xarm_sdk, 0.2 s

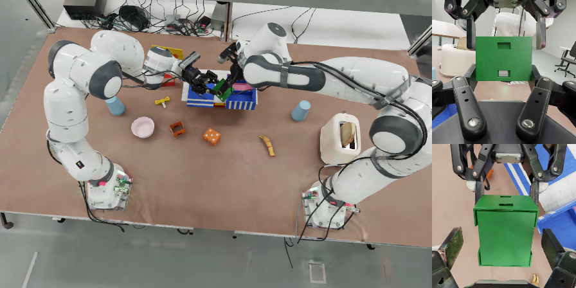R 351 -3 328, -2 43 -90, 87 -44 -23, 85. L 362 26 305, -46 -89 5, -86 46 22, 60. Camera -292 -4 1190, 40 2 -92, 8 -100 2
right.set_servo_cartesian([351.3, -3.3, 328.0, -166.0, -21.6, 58.0])
right.set_gripper_position(849)
left.set_servo_cartesian([362.3, 25.8, 305.0, 78.2, -76.9, -15.9])
left.set_gripper_position(602)

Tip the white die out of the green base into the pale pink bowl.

right.set_servo_cartesian([350.4, -4.7, 328.0, -165.8, -21.1, 58.0])
right.set_gripper_position(443)
left.set_gripper_position(202)
